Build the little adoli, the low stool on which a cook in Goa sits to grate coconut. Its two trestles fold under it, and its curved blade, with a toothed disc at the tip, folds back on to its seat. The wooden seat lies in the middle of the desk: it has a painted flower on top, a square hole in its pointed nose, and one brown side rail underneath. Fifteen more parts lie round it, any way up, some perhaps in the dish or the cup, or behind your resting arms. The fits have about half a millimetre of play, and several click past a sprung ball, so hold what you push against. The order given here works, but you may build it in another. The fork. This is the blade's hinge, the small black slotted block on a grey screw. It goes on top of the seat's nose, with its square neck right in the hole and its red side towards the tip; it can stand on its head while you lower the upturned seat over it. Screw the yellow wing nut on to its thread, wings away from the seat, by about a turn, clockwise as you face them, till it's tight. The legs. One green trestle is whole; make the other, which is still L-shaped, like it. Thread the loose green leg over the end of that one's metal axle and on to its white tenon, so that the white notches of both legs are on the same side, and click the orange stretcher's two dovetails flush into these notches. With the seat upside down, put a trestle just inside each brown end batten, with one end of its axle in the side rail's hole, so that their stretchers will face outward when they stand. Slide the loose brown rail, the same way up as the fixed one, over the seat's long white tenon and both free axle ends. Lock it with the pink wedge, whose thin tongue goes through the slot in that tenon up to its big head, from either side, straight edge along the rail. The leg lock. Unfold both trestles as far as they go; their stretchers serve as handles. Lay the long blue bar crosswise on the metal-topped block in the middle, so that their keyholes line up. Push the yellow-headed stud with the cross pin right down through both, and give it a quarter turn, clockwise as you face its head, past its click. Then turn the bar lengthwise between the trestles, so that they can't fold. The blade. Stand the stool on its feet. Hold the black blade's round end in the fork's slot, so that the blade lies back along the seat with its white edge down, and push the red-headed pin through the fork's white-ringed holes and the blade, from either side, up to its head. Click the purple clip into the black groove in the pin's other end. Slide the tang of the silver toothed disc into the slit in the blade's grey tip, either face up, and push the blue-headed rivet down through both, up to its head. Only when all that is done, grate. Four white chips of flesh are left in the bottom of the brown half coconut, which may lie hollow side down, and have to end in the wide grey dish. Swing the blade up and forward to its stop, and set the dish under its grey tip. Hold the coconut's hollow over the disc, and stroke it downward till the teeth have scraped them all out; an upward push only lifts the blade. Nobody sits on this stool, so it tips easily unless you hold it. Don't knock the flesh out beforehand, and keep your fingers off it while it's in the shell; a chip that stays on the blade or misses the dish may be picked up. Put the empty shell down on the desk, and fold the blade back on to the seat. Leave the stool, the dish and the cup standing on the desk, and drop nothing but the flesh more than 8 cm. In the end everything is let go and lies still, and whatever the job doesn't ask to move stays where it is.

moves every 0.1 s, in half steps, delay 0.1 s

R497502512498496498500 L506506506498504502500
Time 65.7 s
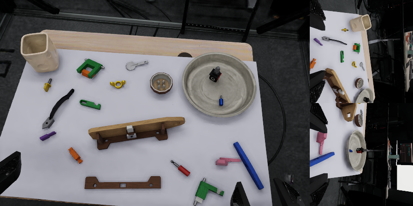C566 R565659274490528596599500510082e570604135 L425625284526559576595500468083e399621175

R497504524496492498500 L509510512498506504500
R496498532496492498500e573522522 L511512517498508504500e476464493
R496496532498492498500e585518526 L513512517498508504500e475454487
R492498532498488496500 L513520511494510506500
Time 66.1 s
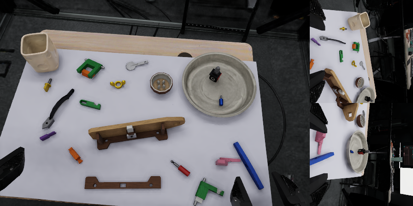C566 R564660278487531594599499514082e578607138 L426626287527560575594501465083e396618175

R496502532496490496500 L515518513494510504500
R496498532496492498500 L513514517496508504500e470460508
R497496528498492498500e541520528 L511512515496508504500e474458501
R497496528498492498500e543520530 L509516510496508504500
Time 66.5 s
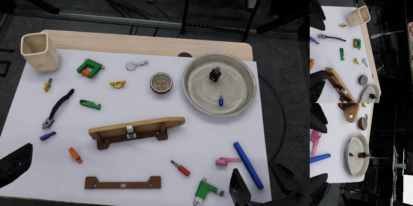C566 R563661284481534592598498521082e586612143 L429629290530563572591503459083e391611177

R496502530496492496500 L511514513496508504500
R496500532496492496500 L513514515496508504500
R496496532498490498500 L513514517496508504500
R496496532498490498500 L513514517496508504500e477470523
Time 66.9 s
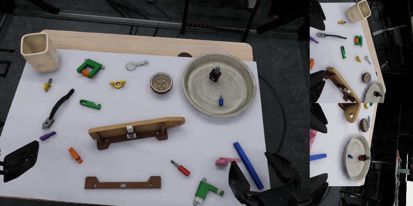C566 R562662289476538589596497527082e594617149 L431631293532566568589505454083e386607181

R498502532496492496500 L513514517496510504500e477470523
R498502532496492496500 L511516515496510504500
R499500528498492498500 L511514513498508504500
R499500528498492498500 L511512513498506504500
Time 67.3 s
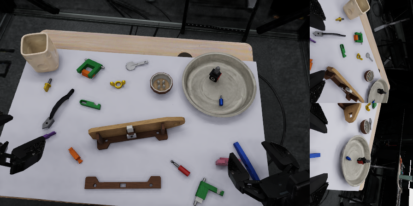C566 R561662295471541587594496533082e599623157 L433634296534568565586506449083e382602186

R499502528496492496500 L511514515496508504500
R498500532496492496500 L513514515496508504500
R496500532496492498500 L513514515496508504500
R496502532496492498500e531512552 L513514515496508504500
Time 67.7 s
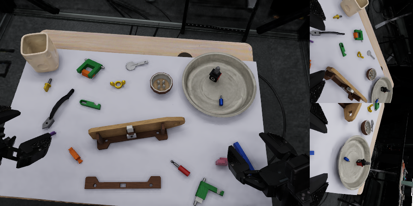C566 R561663300468544584592495538082e603626165 L435636299535570562583507444083e379599192

R496502532496490498500e533508552 L511514517496508504500
R498502532496490496500 L511514517496508504500
R499502526496492496500 L511512515498508504500
R497502526496494498469 L511512513498508504467
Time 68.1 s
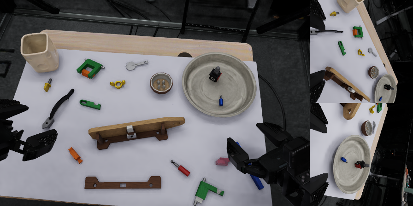C566 R560663306463547580589494545082e609629175 L438639302536573558579508440083e376595199

R495502528496492498469 L511514513496508504467
R494502532496490498472 L511514515496508504471
R496502532496492498483 L513514517496508504484
R498504530496492498495 L513514515496510504500
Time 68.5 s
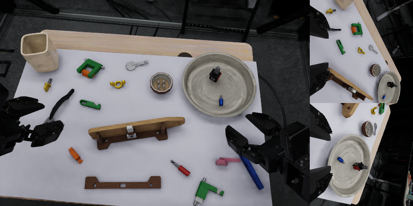C566 R559664312459550576587494550054e612630184 L440641305538575554576509435052e374592205

R496504530496490498500 L511514515496510506500
R496504530494492498500 L511516517496508506500
R497502526496494498500 L509512514498506504500
R497500528496492498500 L509514512498506504500
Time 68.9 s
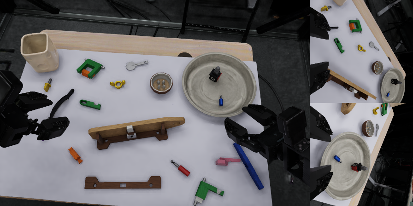C566 R559665318456554572583495555052e615630195 L442644309538578550571510430050e373587214

R497504528496492496500 L511514515496508504500
R496502532496492496500 L511514515496510504500
R494504530496490498500 L511514517496508504500
R498502532496490498500 L511516515496508504500
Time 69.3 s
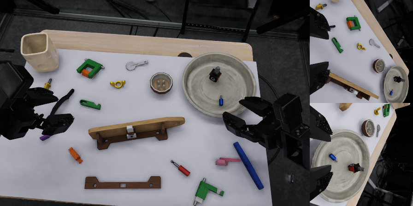C566 R558666323453557568580495560052e617630203 L444646312539579546567510427050e373584219

R498504530494492496500 L511514515496508504500
R498504532494492496500 L511514515496508506500
R497502528496492498500 L511512515498508504500
R501502528496494498500 L511514515498508504500
